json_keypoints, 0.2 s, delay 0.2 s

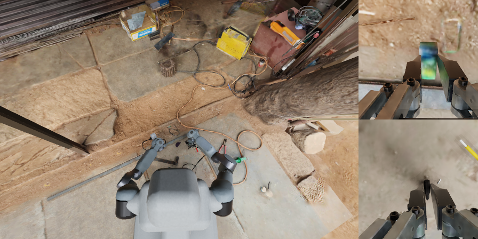R 423 -140 7, -8 4 -100, -43 -90 0, 9. L 469 180 39, 30 17 -94, 48 -87 0, 18. Camera 39 -10 1528, 41 -2 -91, -3 -100 1
{"right": {"points": [432.5, -144.5, 126.4, 429.4, -126.6, 7.0, 416.9, -152.6, 6.9]}, "left": {"points": [433.1, 159.2, 151.7, 478.5, 163.1, 39.0, 460.0, 196.5, 39.2]}}

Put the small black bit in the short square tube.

{"right": {"points": [432.2, -144.6, 129.9, 427.2, -130.6, 10.4, 418.5, -148.7, 10.3]}, "left": {"points": [432.9, 159.3, 151.5, 473.9, 171.1, 38.9, 464.2, 188.5, 39.0]}}
